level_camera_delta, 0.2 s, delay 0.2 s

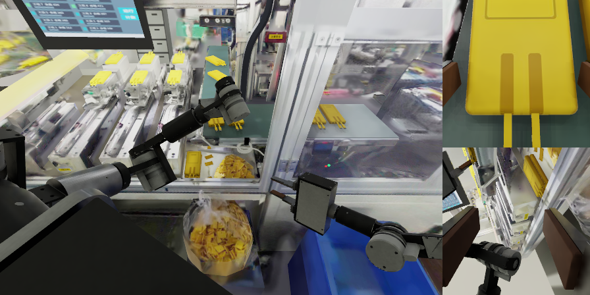R 170 522 402, -67 29 68, 4 93 -36, 41. L -19 503 730, -11 81 58, 98 0 19, 74. Base. Head 32 42. Camera 729, 1 67 74, 100 -1 0

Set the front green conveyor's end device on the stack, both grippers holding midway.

R500500500500500500499 L500503500499500500482 B500500500 E500500
